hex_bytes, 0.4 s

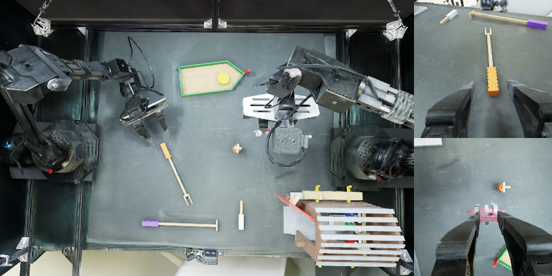R 136 625 64, -1 91 -42, -100 0 2, 20. L -167 824 56, 40 28 -87, -91 1 -42, 41. Camera 870, -2 100 7, 100 2 0

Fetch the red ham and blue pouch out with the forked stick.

800800800800800800FE275D7F38C480D7FE802510
